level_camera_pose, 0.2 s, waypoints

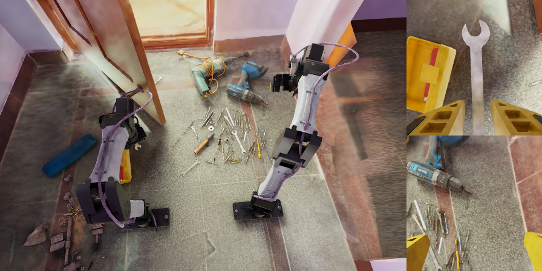R 334 702 589, 2 87 49, 100 1 -7, 94. L -290 800 407, -15 96 25, 85 0 52, 25. Camera 964, -1 88 47, 100 1 0
R584675397502587549600501493094 L428700352485596525585500552025

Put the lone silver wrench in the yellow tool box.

L421699345496596527590492544000
